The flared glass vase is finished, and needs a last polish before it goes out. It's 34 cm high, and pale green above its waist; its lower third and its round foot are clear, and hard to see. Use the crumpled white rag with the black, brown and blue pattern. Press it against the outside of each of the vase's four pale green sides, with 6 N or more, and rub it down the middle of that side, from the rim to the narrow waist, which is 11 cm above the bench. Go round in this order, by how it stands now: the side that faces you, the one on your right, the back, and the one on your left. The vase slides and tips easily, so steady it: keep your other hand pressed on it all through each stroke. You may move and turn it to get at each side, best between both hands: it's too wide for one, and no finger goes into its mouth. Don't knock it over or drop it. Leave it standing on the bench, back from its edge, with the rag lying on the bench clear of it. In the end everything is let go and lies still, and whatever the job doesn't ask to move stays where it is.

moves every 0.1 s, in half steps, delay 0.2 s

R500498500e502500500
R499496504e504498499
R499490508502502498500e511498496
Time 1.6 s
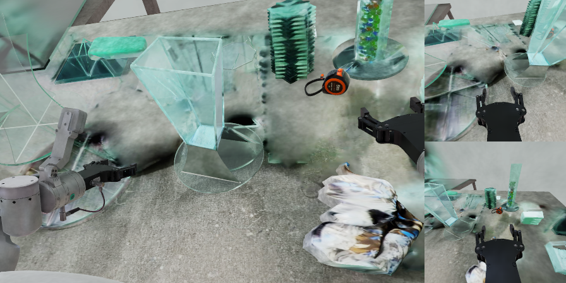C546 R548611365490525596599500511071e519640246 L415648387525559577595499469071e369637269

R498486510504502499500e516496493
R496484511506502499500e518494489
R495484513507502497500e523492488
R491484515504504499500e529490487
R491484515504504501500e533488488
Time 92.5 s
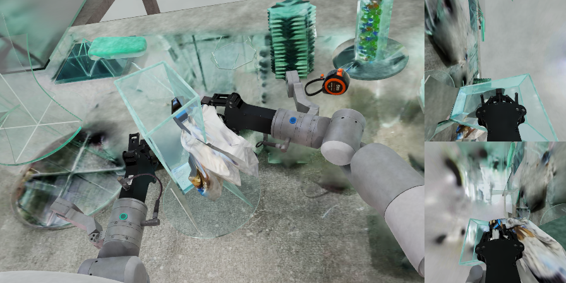C546 R470620392410494543495600504030e551612287 L442620376507497600491400498000e385639254

R475498479500492502490 L517498495500506500500
R482498478500498502490 L518500501500512500500
R489498480500502502490 L521500506500518500500
R496498477500510502490 L522498512500524500500
R500498476500516502490e506528446 L521498516500528500500
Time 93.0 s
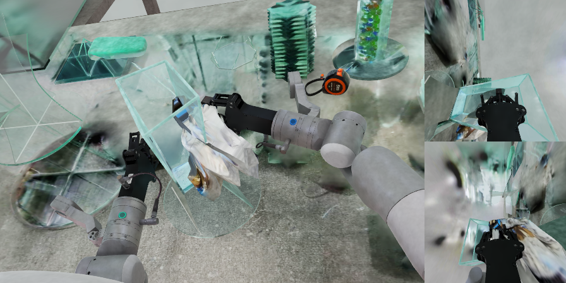C546 R471620392411494546495600504030e552613285 L443620376510497599491400498000e383639256

R503500472500518502490e501534439 L523498518502532502500
R503500472499520504490 L520498522502532502500
R502500470499520504490 L520498522500530500500
R500500469500520502490 L522496522502530500500
R497502471500520502490e492526446 L522496522502532500500
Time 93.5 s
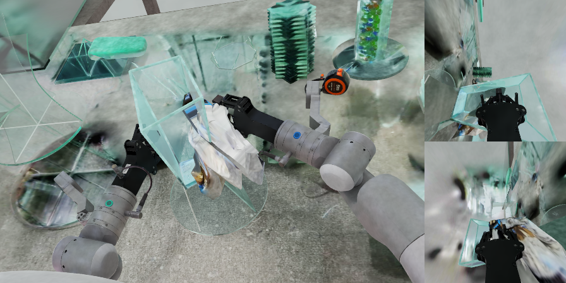C546 R477619391423494564496600505030e554617273 L446621381533498594491400501000e372637262

R495502471500520502490e484530446 L522496522502532500500
R493502470499520504490 L520496522502530502500
R491502470497520504490 L523496520502530500500
R489502472497520504490 L527496521502530500500
R489502473500520502490 L527496519502530500500
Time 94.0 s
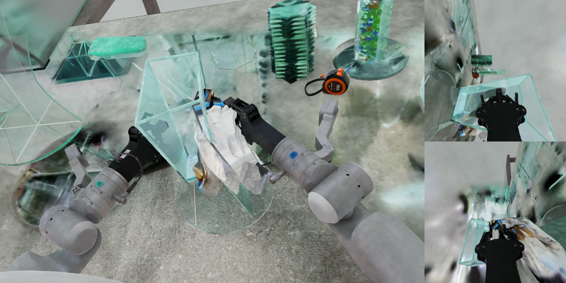C546 R483619388442493581498600507030e553622261 L450621388557498582491400503000e364634272

R487502473500520502490e470528464 L527494517502532500500
R487502473499520504490e466528465 L529494518500532500500
R484502475499520506490 L532494516500530500500
R484502477499520504490 L530494516502530498500
R484500477500522502490 L532494512502532498500
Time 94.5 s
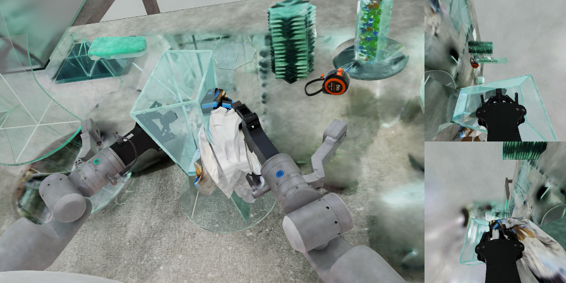C546 R486619385463493593499600508030e548627253 L455621394576498565493400506000e362631285

R482500478498522502490 L536494513500532500500e530496556
R479502480497520504490 L537494511500532500500e540498556
R479502482499520504490 L539492509501532496500
R477502483499520504490 L539492507501532496500
R476502485499520504490 L541492508500532498500
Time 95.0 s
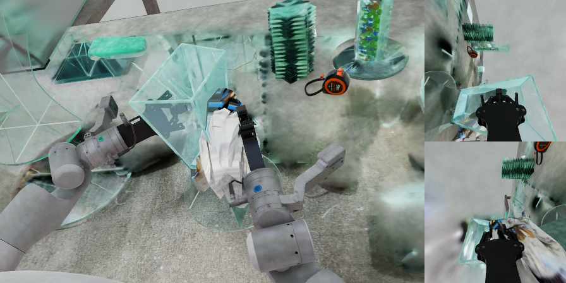C546 R488619382488492599502600508030e540632250 L461622399590498543495400507000e366628300

R476500487499520504490 L542492504500532498500
R477500490499516504490 L539492499500528498500
R479500492499512504490 L535492496502522498500
R481500494500508502490 L532492494502520498500
R480500496500508502490 L530492491500520498500
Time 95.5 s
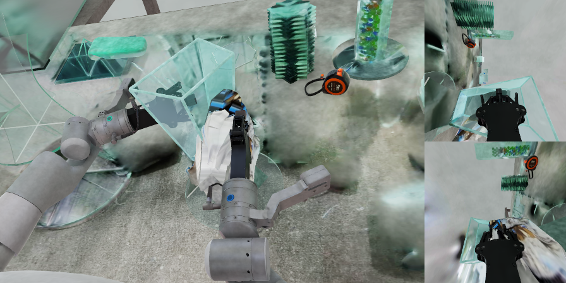C546 R488619379509492599502600508030e529637251 L466622403597498523496400509000e373622315

R482500497500508500490e461512501 L530492491500518498500
R482500499500504502490 L528492489500514498500
R486502497500504502490 L527492487501514496500
R489500496500506500490 L527492485501518496500e512466533
R488502498 L525492484500514498500e504472525
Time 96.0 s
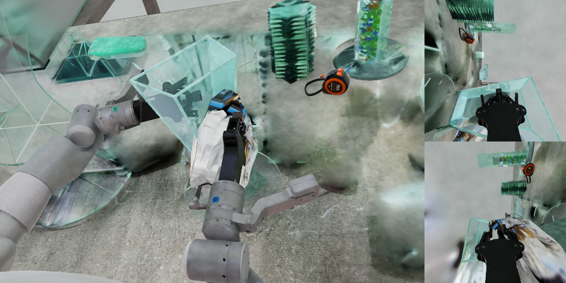C546 R487619378519492598502600508030e522639251 L469622405599498513497400509000e379617322

R486502499e485504495 L515494484502508500500
R488502500e489502494 L513494484500506498500
R488502500 L513494484500506498500
R488502500 L513494484500506498500
R488502500 L513494484500506498500
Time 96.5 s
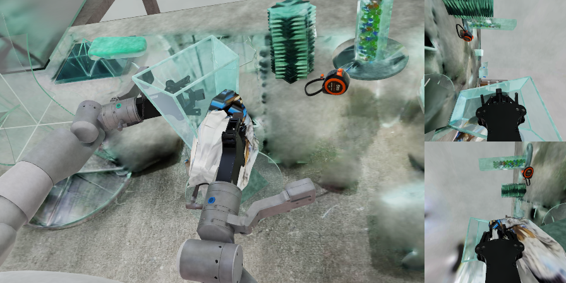C546 R487619378522492597502600508030e520640251 L470621405600498509497400509000e380613326

R488502500 L513494484500506498500
R488502500 L513494484500506498500
R490502500 L513494484500506498500
R490502500 L513494484500506498500
R490502500 L513494484500506498500
R490502500 L513494484500506498500
R509502485496486497490 L508494510500502498500
R528502471495474495490 L503494537500496498500
R568502460494460487490 L478496553502468500500
R593502460493450480490 L450498550502446502500
R605488493497444473490 L431510512499438504500
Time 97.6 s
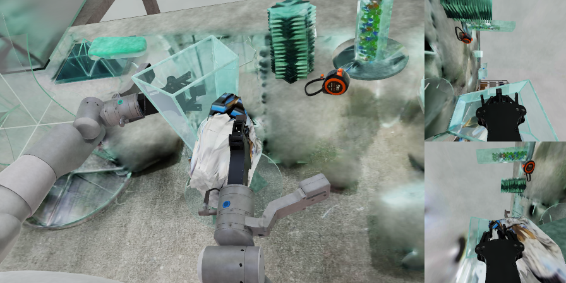C546 R490619375507494600502600506030e530635246 L470620410599497514496400508000e380613326

R603482525497442473490 L432506485502434502500
R592466564501448474490 L435506455502436502500
R571454590504452476490 L439506444500436502500
R541436609507458483490e501506626 L448506429498434502500e508556369
R519430617507464485490e478516651 L458506419498436500500e535552376
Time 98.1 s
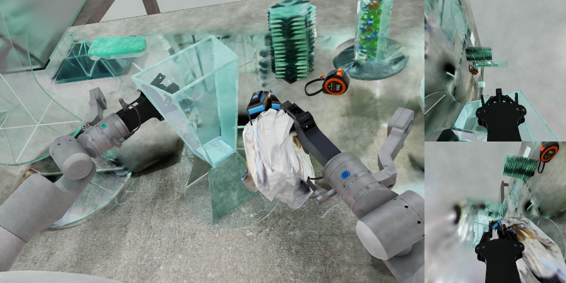C546 R510616380455500589516598508030e562611245 L453620413573499568496400503000e366627300

R483422617508466491490 L475502404498436498500
R467418614510468492490 L487504392498434500500
R452424597509474494490 L520504392496454497500
R448430584507482497490 L545506399497472495500
R447446557504488499490 L555504443496486497500
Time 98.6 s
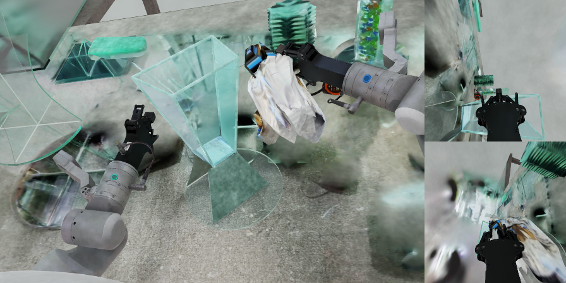C546 R509603406429504570523596518030e558610279 L443620391520499598499400500000e375638274

R448458541502494498490 L564506481
R460480519 L543498510
R469492502 L527496519
R484500497 L514496513
R492504499 L505498505e498500512
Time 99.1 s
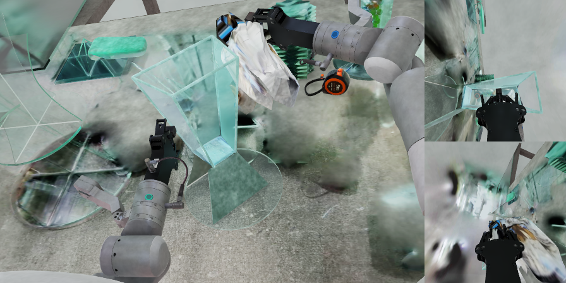C546 R498593417424503565523595522030e550605296 L454620382511501599497400501000e388641270

R498504500 Le494500509
R498504500
R500504500
R498504500
R498504500
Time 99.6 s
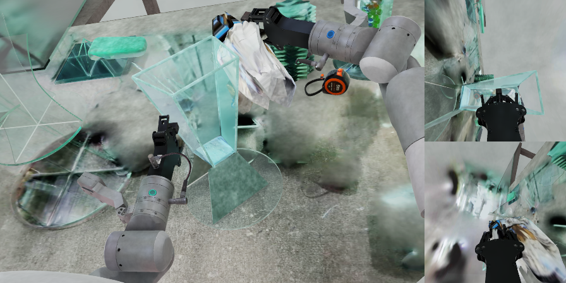C546 R497592417424503565523595522030e550605296 L455620383511501599497400501000e389641272

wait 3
R491500494500502500490
R479500490
R478500486500502502490
R484500489
R484500489
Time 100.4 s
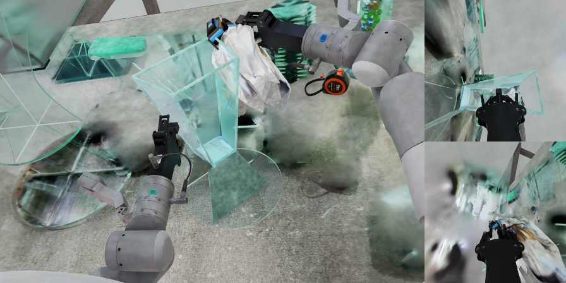C546 R494593416424504565523595521030e550607294 L455620384511501599497400501000e389641272

R480498488
R482498489
R480496486
R474496485
R476494485
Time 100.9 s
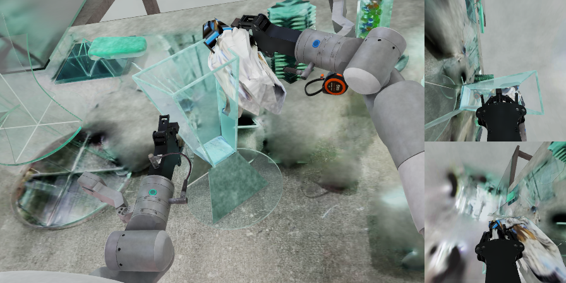C546 R492593415426504568523595520030e550609292 L455620384511501599497400501000e389641272

R478494488
R480494488500494500490
R480494488500494500490
R480494488502494500490
R480494488502494500490
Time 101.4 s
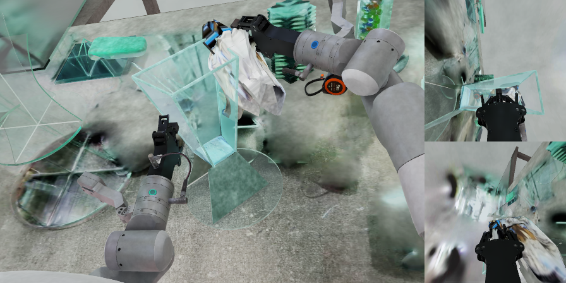C546 R492594414427504568524595519030e550609292 L455620384511501599497400501000e389641272

R480494488502494500490
R481494490502494500490
R481494490502494500490
R481494490502494500490
R481494490502494502490
R480494488502494502490
R480494488502494500490
R479494490502494500490
R481494490502494500490
R481494490502492500490
R481494490502492500490
R481494490
R479494490
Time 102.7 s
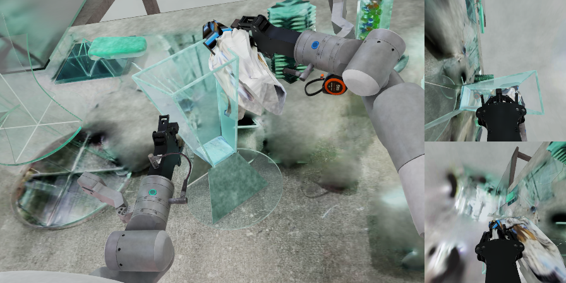C546 R492594414427504568524595520030e550609292 L455620384511501599497400501000e389641272

R479494490
R478500488
R478508488
R476518485
R474528485498494502490
R472540485495494503490
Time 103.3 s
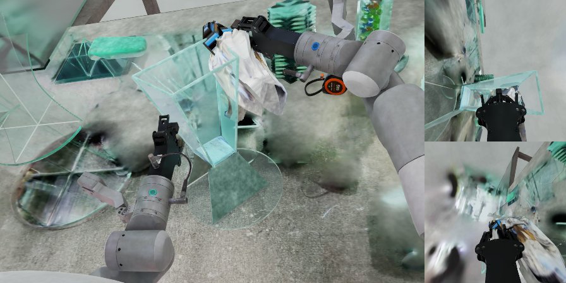C546 R492594414427503568524595521030e550610291 L455620384511501599497400501000e389641272

R470546484495494505490
R471556482490492510490
R469562482485492514490
R469564482483490517490
R469562482480490519490
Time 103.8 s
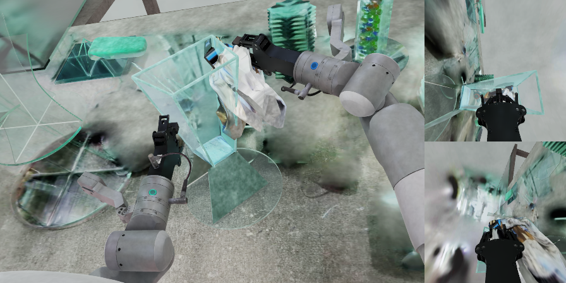C546 R491604413427502568518597516030e549613289 L455620384511501599497400501000e389641272

R469562482478490520490
R469564482478490522490
R469566482478490522490e464532497
R469564482478490520490e460532499
R471558482480492521490
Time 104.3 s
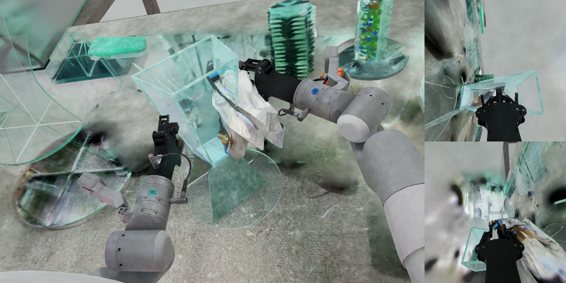C546 R489618411424500565499600500030e545617288 L455620384511501599497400501000e389641272

R471560482482492519490
R473562483485492516490
R472560485485494514490
R472558485490494508490e465520502
R474552485495494503490e467518502
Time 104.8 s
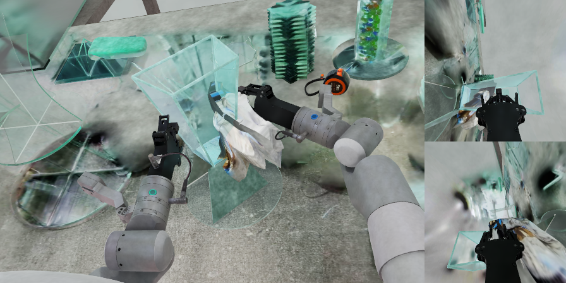C546 R486632409423497563483597484030e538622288 L455620384511501599497400501000e389641272

R476536487497496504490
R478530488
R478530488
R478528488
R478524488
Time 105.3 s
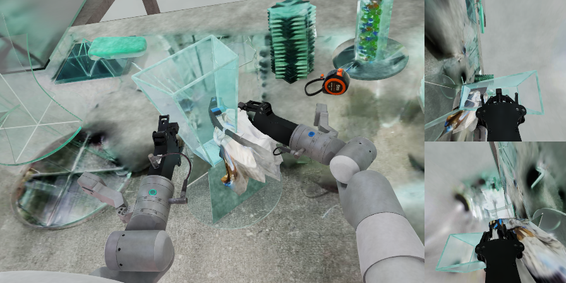C546 R484641408422496563480596481030e533624289 L455620384511501599497400501000e389641272

R480520488
R478522488498494500490
R478524486498494498490
R478528486498494498490
R478530486498494498490
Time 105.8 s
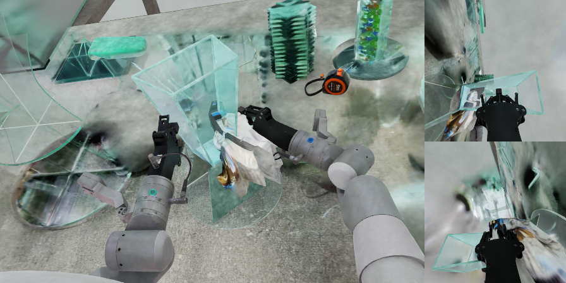C546 R484644408423495563478596482030e532625289 L455620384511501599497400501000e389641272

R478528486496494497490e506494503
R478524486495494495490e508496501
R482522487497492493490
R482520487497492495490
R482520487497494495490
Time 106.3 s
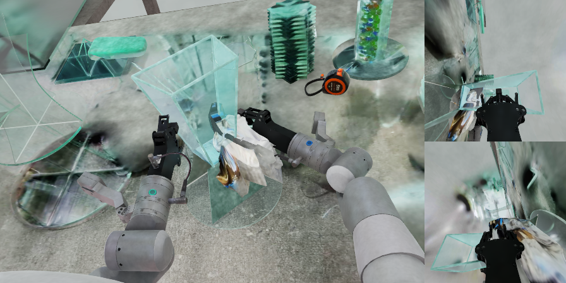C546 R483645408423494564477596482030e533624290 L455620384511501599497400501000e389641272

R482518487496494497490
R482518487496494497490
R482518487496494497490
R482518487496494497490
R482518487496494497490
R482518487499494496490
R482516487499494496490
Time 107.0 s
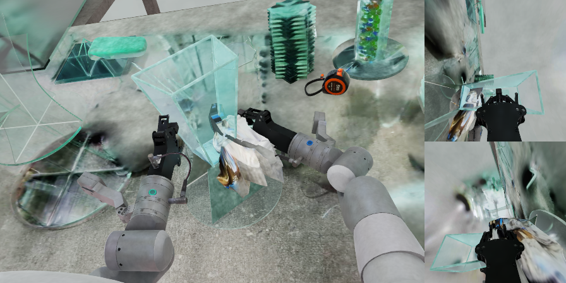C546 R483645408423494563478596482030e533624290 L455620384511501599497400501000e389641272

R484518487496494497490
R484518487496494497490
R484518487496494497490
R482516489496494497490
R482516489496494497490
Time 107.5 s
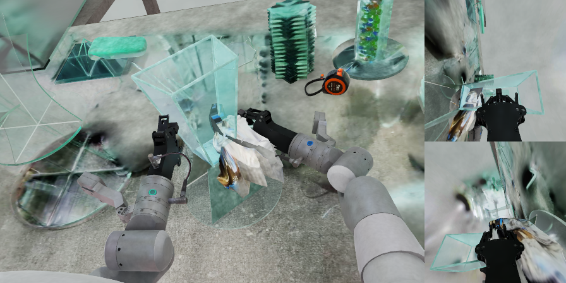C546 R483645408423494563478596482030e533624290 L455620384511501599497400501000e389641272

R482516487498494498490
R482516487498494498490
R482516487496494497490
R482516489496494497490
R482514489499494496490
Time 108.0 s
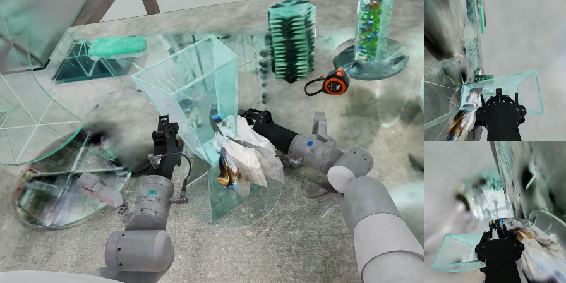C546 R484646408423494563478596482030e533624291 L455620384511501599497400501000e389641272

R482514487499494496490
R482514487498494498490
R482514489496494497490
R482516489496494497490
R482514489498494498490
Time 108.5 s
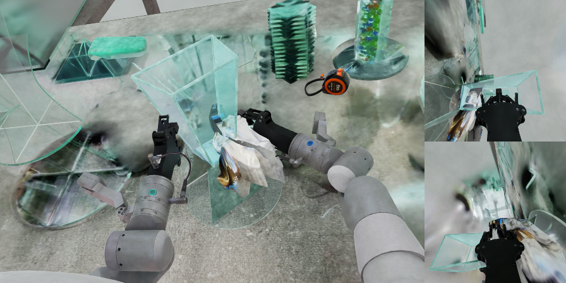C546 R483646408423495563478596482030e533624291 L455620384511501599497400501000e389641272

R482514489
R482514487498494498490
R482514487498494498490
R480514486498494498490
R480514486496494497490
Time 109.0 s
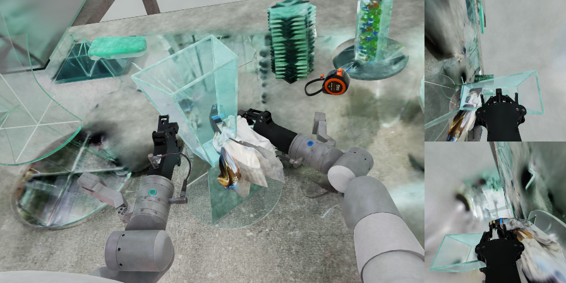C546 R484646408423495563478596482030e533623291 L455620384511501599497400501000e389641272

R482514487496494497490
R484512489
R484514489
R484514489
R484512489
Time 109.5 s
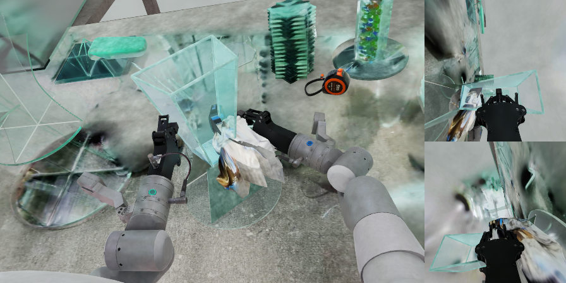C546 R483646408422495563479596481030e533623291 L455620384511501599497400501000e389641272

R484512489
R482512489
R482512489
R482512489
R482512489
R482512489
R482512489
R482512489
R502502498 L499500494
R523494510 L496500491
R559486513511500484490 L488500486
R587474514524506470490 L481500482
R593484493530508457490 L477502482
R582492476536508448490 L475502481
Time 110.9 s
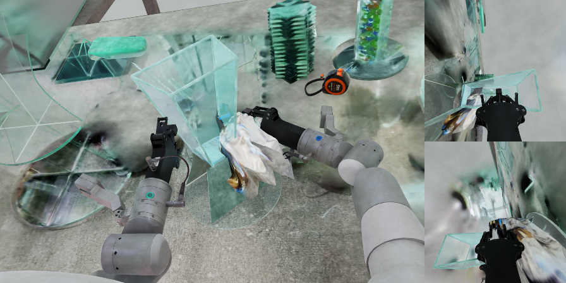C546 R490645409421498561486598485030e536620292 L454620382512501599497400501000e387641271

R574504463534506445490 L473502483
R570508460533506445490 L470500486
R566508459533502445490 L469500490502498500540
R565510457531500443490 L469500490502498500540
R566510459527498440490e559458446 L467500490500498500540
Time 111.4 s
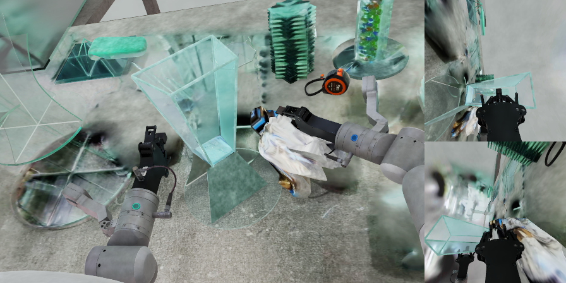C546 R509644403428514568533593516030e552616280 L449620378512501599497400501004e381640267

R565510457523496439490 L467500492500498500540
R563508459521494439490 L467500492500498500530
R561508458519492439490 L469500492500500500516
R561512454516490438490 L469498494
R562512452512488437490 L467498494e480490478
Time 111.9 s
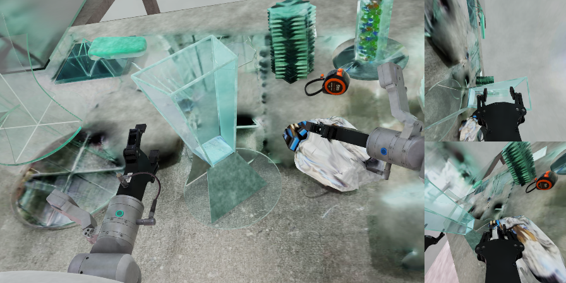C546 R525646393439533572574556537030e565606267 L442620376512501599497400501068e375638263

R557514445506488436490 L467500494e482490476
R554514441499488437490 L467502492
R534538458495490452490 L473500493
R516562479494494468490 L476498496
R498562500496498487490 L480498496
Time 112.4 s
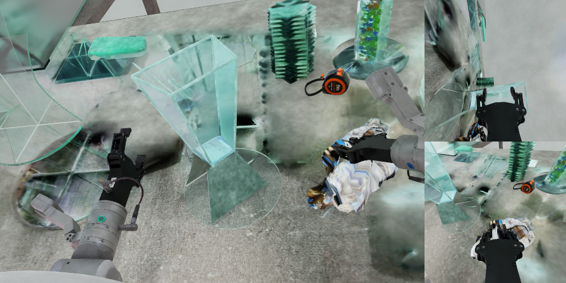C546 R538651381457559569587507549030e572594258 L435620374512501599497400501070e369635259

R492554511 L482498497
R494544513 L486500497
R494536509 L486498497
R497520504 L490498498
R502506502 L494498499
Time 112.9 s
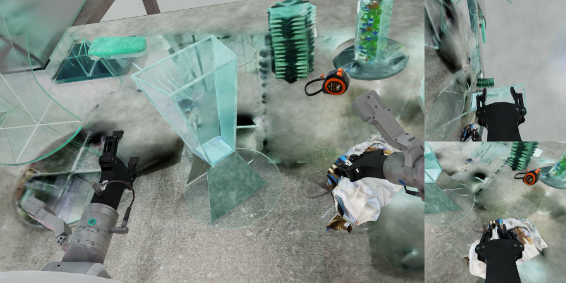C546 R538663381461564567587500550030e571597260 L432620373512501599497400501070e366634257

hold
hold
hold
hold
hold
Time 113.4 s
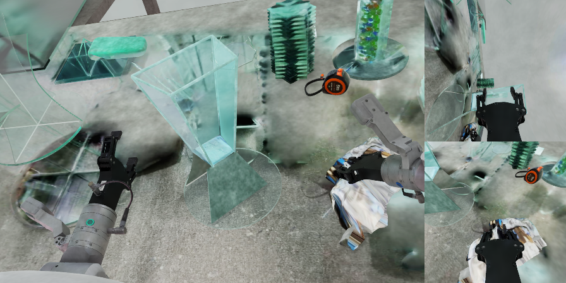C546 R538665381461564567587500550030e570598261 L432620373512501599497400501070e365633257

R500502500500500500540
R500502500500500500540
R500502500500500500536
R500500500500500500516
hold
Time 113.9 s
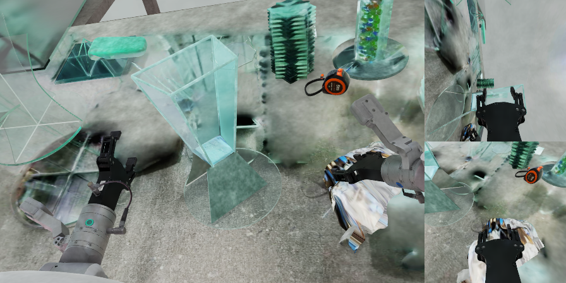C546 R538665381462564567587500550061e570598261 L431620373512500599497400501070e365633257

hold
hold
hold
R503480494
R506462491
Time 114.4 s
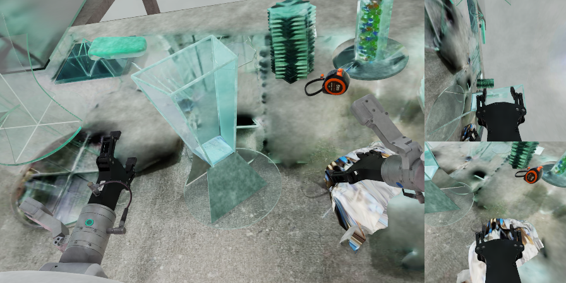C546 R538665381462564567587500550070e571598260 L431620373512500599497400501070e365633257

R513436486
R513420482
R518408479
R518404479
R518412481
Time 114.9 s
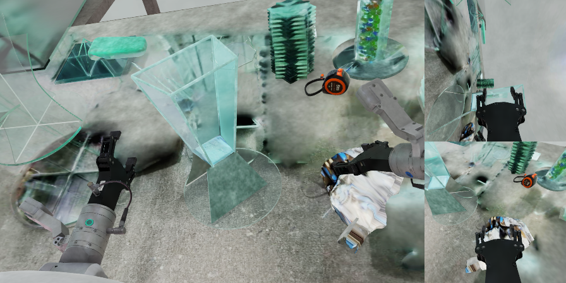C546 R539653378461564566587501550070e573591256 L431620373512500599497400501070e365633257

R515420484
R512440488
R510456492
R505476495
R502488500
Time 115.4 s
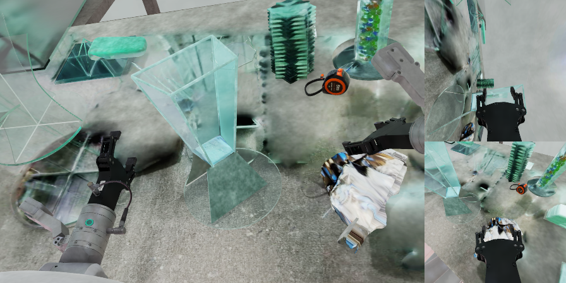C546 R542634373461564566587500550070e576581250 L431620373512500599497400501070e365633257

R500496500
R500496500
R500496502
hold
hold
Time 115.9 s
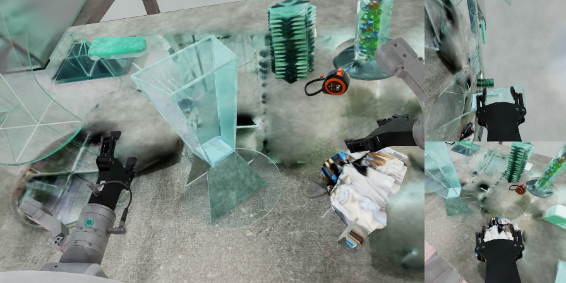C546 R542633373462564566587500550070e576579250 L431620373512500599497400501070e365633257

hold
hold
hold
hold
hold
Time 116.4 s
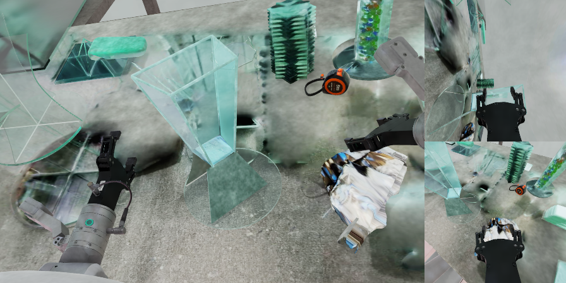C546 R542632373462564567587500550070e576579250 L431620373512500599497400501070e365633257

hold
hold
hold
hold
hold
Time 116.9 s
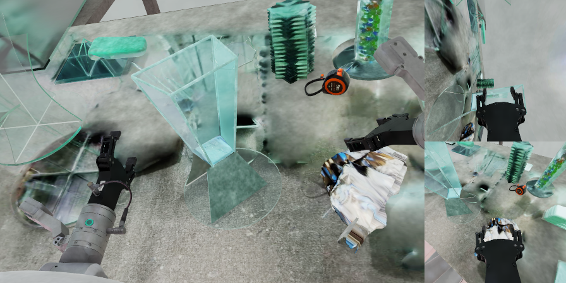C546 R542632373462564566587500550070e576579250 L431620373512500599497400501070e365633257

done
